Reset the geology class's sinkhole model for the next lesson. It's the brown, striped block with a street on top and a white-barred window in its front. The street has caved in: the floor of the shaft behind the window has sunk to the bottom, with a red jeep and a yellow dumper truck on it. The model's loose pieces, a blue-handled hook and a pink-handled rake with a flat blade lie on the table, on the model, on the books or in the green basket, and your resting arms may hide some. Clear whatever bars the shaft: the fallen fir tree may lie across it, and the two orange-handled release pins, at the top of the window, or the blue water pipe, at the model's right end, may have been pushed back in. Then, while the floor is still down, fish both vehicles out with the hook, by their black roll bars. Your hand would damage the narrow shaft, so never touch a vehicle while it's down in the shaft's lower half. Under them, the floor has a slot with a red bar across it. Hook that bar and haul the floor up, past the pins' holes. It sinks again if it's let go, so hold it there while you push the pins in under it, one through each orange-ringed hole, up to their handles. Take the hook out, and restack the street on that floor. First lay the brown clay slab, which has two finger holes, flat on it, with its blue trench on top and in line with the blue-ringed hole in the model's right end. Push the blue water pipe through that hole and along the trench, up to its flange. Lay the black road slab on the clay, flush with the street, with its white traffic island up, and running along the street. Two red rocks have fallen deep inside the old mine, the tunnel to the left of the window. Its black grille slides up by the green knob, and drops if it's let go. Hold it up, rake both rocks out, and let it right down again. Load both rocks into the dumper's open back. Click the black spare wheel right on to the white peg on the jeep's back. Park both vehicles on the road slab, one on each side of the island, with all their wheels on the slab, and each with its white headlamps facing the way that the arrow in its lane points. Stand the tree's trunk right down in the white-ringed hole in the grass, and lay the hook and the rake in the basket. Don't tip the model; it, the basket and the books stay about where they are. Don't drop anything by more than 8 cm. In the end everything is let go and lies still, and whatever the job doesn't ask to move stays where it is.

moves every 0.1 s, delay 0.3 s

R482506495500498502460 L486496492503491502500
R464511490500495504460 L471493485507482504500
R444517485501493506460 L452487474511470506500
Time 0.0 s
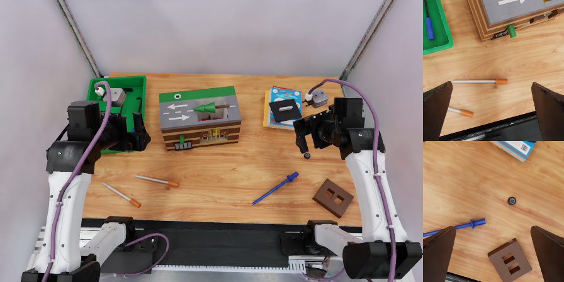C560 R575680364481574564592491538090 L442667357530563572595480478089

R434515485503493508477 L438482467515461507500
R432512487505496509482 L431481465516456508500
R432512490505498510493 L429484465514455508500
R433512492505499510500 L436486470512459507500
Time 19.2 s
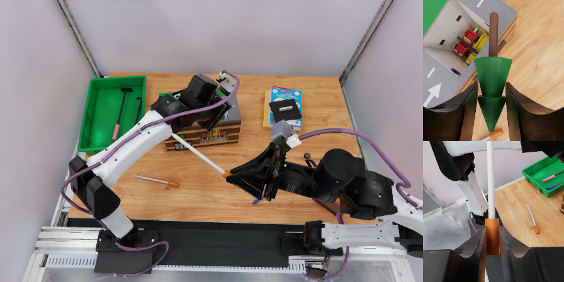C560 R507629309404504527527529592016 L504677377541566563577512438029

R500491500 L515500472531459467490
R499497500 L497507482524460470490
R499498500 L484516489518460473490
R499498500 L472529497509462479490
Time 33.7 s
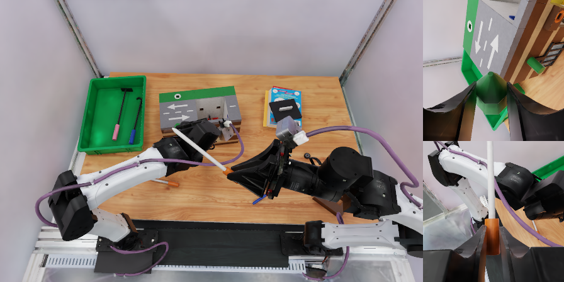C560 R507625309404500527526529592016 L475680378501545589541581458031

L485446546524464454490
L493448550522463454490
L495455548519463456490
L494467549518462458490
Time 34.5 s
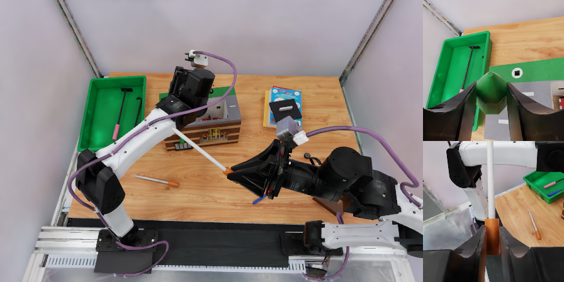C560 R507625309404500527526529592016 L469662409464528589591534526031

L486511513515479484490
L490507498512488491490
L493501496511492494490
L495492497510494495490
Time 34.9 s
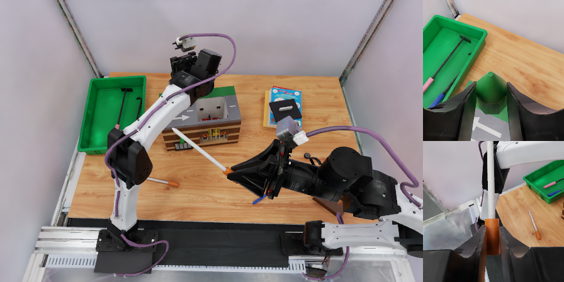C560 R507625309404500527526529592016 L465670422445530578583510554031

L496479498511495494490
L497480498509496495490
L497480498509497495490
L497480497509497496490
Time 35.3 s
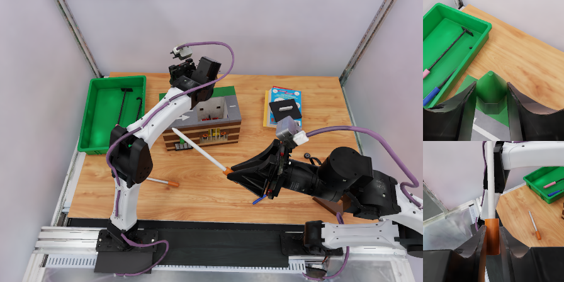C560 R507625309404500527526529592016 L464676421443529577581508558031

L497480497509497496490
L498480497508497496490
L497481498506497497490
L498486498504498498490
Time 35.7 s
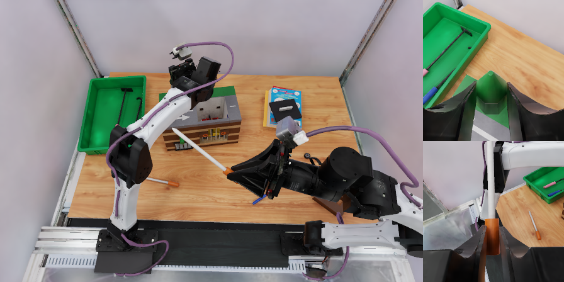C560 R507625309404500527526529592016 L464675421443528577581506558031

L499490499
L500492500
L501494500
L501495500
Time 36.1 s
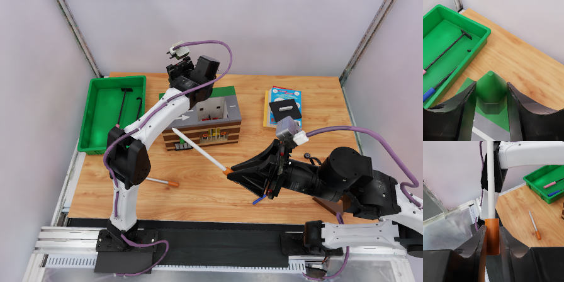C560 R507625309404500527526529592016 L463672421441526577580501561031

hold
hold
L500502499
hold
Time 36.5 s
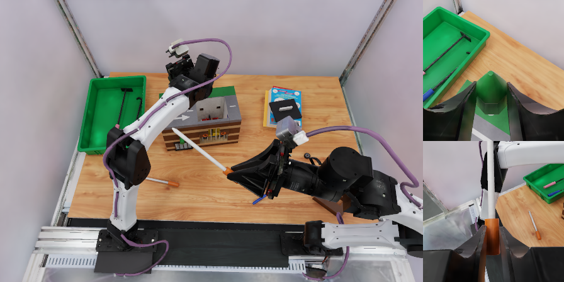C560 R507625309404500527526529592016 L463670421441525577579499561031

hold
hold
hold
hold
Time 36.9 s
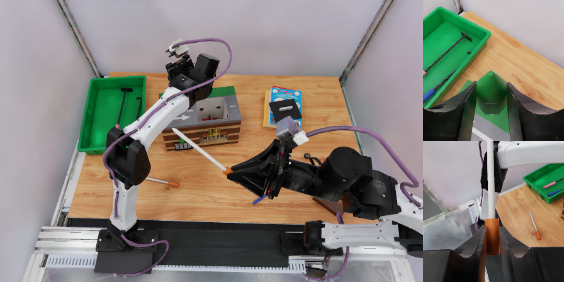C560 R507625309404500527526529592016 L463670421441526577579500561031

L501504500
L501506500500500501490
L501509500
L501511500
L500514500
L500515500500500502490
L500514500
L500511500
L500508500
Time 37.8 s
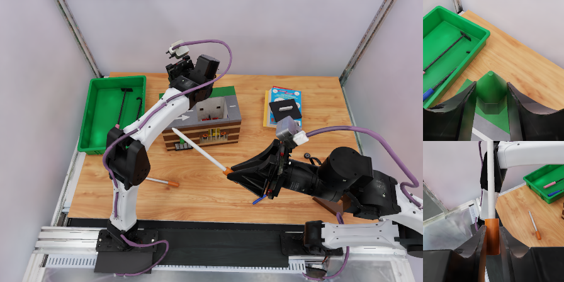C560 R507625309404500527526529592016 L463672421441525577579500561031

L499507500
L499509499
L498510499
L498510499
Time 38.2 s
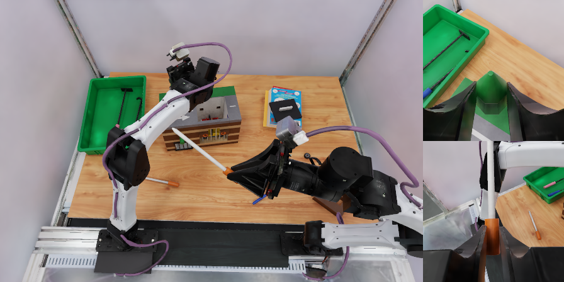C560 R507625309404500527526529592016 L464673421442525577580499561031

L499510499
L498509499
L498508499
L498508499
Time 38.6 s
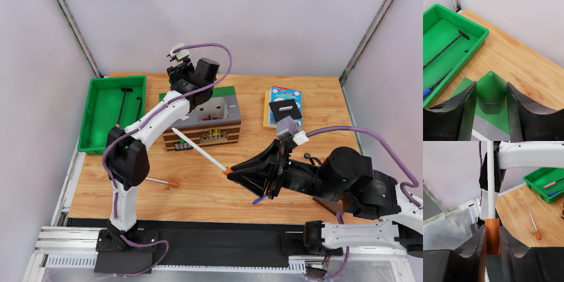C560 R507625309404500527526529592016 L464674421442525577580499560031

L498508499
L498508499
L499507499
L499503500
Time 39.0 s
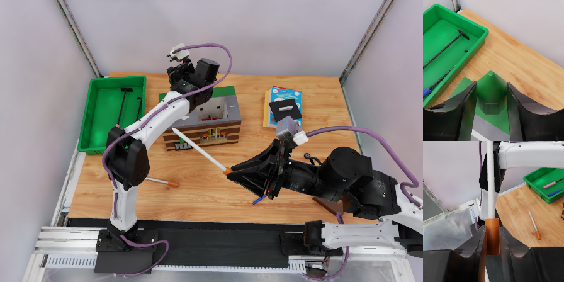C560 R507625309404500527526529592016 L464674421442525577580499560031

hold
hold
hold
hold
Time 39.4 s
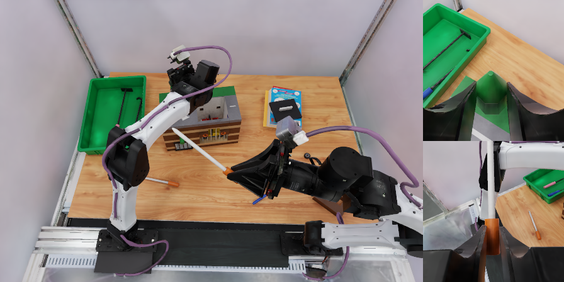C560 R507625309404500527526529592016 L463676421441524577580501561031

hold
L500504500
L500506500
L500508500
L501507500
L500507501
L500507501
